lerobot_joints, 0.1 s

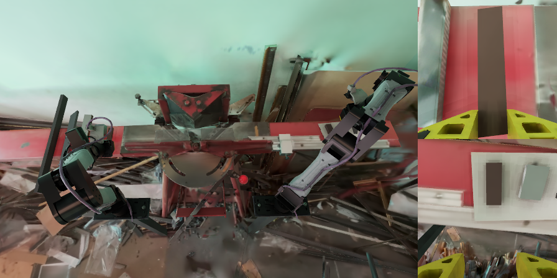R joints -47 114 107 -78 -8 -53, 290 -585 160, 16 3 -99, 12 -99 -1, 36. L joints 30 71 24 -8 17 23, 264 406 43, 62 1 -78, 3 -100 0, 19. Camera -183 -44 919, 47 1 -88, -2 -100 -2
{"right_j1.pos": -46.8, "right_j2.pos": 114.0, "right_j3.pos": 107.4, "right_j4.pos": -78.2, "right_j5.pos": -7.9, "right_j6.pos": -53.1, "right_grip.pos": 38, "left_j1.pos": 29.8, "left_j2.pos": 70.8, "left_j3.pos": 23.7, "left_j4.pos": -7.9, "left_j5.pos": 17.3, "left_j6.pos": 22.6, "left_grip.pos": 20}

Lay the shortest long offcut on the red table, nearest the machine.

{"right_j1.pos": -46.8, "right_j2.pos": 114.0, "right_j3.pos": 107.4, "right_j4.pos": -78.2, "right_j5.pos": -7.9, "right_j6.pos": -53.1, "right_grip.pos": 39, "left_j1.pos": 30.6, "left_j2.pos": 74.8, "left_j3.pos": 20.6, "left_j4.pos": 1.7, "left_j5.pos": 20.8, "left_j6.pos": 23.5, "left_grip.pos": 0}
